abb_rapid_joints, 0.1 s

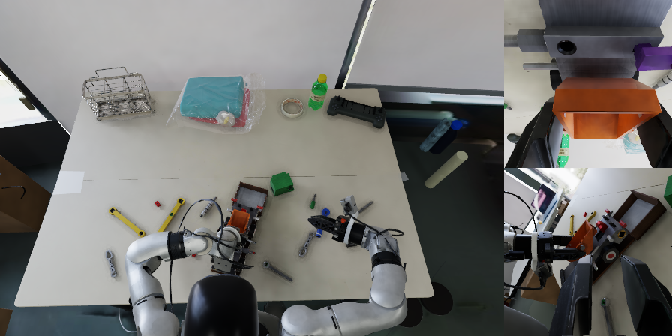R joints -64 -95 84 20 110 29 71, 286 -218 160, 43 86 -26, 48 -46 -74, 23. L joints -77 39 -69 -18 43 -24 -80, 278 -2 83, 46 -15 -87, 32 95 0, 52. Camera -5 -37 995, 48 -2 -88, -3 -100 1
T_ROB_R: MoveAbsJ [-63.6,-94.9,84.0,19.5,110.4,28.7,70.7], vmax, fine, tool0;
T_ROB_R: g_MoveTo 22.5;
T_ROB_L: MoveAbsJ [-76.9,38.6,-68.6,-18.3,43.2,-23.7,-80.2], vmax, fine, tool0;
T_ROB_L: g_MoveTo 52.1;

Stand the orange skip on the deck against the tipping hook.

T_ROB_R: g_MoveTo 22.2;
T_ROB_L: MoveAbsJ [-76.7,38.3,-68.7,-17.8,43.8,-23.7,-79.6], vmax, fine, tool0;
T_ROB_L: g_MoveTo 11.5;
